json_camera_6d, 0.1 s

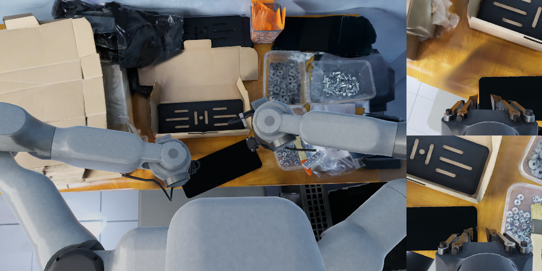R 163 31 1211, 0 21 98, 92 -39 8, 27. L -65 116 1193, 1 20 98, 92 -38 7, 26. Camera 1241, 0 -21 -98
{"right": {"position": [0.163, 0.031, 1.211], "rotation": [-0.395, -0.899, 0.189, 0.919, -0.386, 0.085], "gripper": 0.027}, "left": {"position": [-0.065, 0.116, 1.193], "rotation": [-0.384, -0.905, 0.184, 0.923, -0.379, 0.067], "gripper": 0.026}}

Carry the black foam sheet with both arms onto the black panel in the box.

{"right": {"position": [0.162, 0.037, 1.220], "rotation": [-0.393, -0.898, 0.195, 0.919, -0.384, 0.087], "gripper": 0.026}, "left": {"position": [-0.065, 0.122, 1.201], "rotation": [-0.393, -0.899, 0.192, 0.920, -0.386, 0.072], "gripper": 0.025}}
